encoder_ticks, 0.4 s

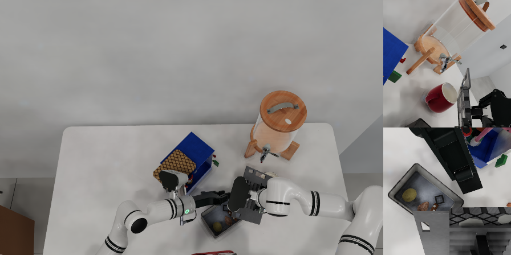R joints 57 72 -133 -114 66 86 11, 332 -187 186, 26 -6 -96, 89 -38 27, 14. L joints -25 -110 108 105 -64 -60 -19, 335 -70 239, 27 -82 -51, -45 -57 69, 23. Camera 55 46 1328, 44 -2 -90, -7 -100 -1
2696,2867,530,752,2793,3032,2176,14,1765,797,3273,3243,1318,1369,1829,23

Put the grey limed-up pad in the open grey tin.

2696,2867,530,752,2793,3032,2176,0,1751,777,3288,3209,1333,1392,1834,22
